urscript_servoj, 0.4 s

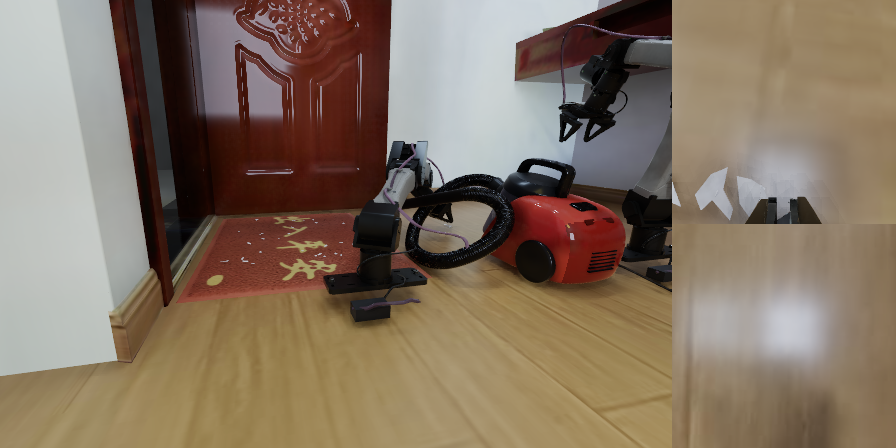R joints -12 74 91 -80 -6 -12, 271 -390 319, 47 1 -89, 2 -100 0, 90. L joints -36 162 142 -33 35 34, 469 -106 32, 6 -75 -66, -99 -12 5, 4. Camera -569 560 306, 95 -22 -24, -23 -97 0
servoj([-0.2171, 1.2889, 1.5942, -1.3998, -0.1051, -0.2127]) # right
rq_move(0) # right
servoj([-0.6243, 2.8229, 2.4717, -0.5835, 0.6131, 0.5988]) # left
rq_move(244) # left

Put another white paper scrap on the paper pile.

servoj([-0.6308, 2.8235, 2.4581, -0.5606, 0.5832, 0.6101]) # left
rq_move(248) # left
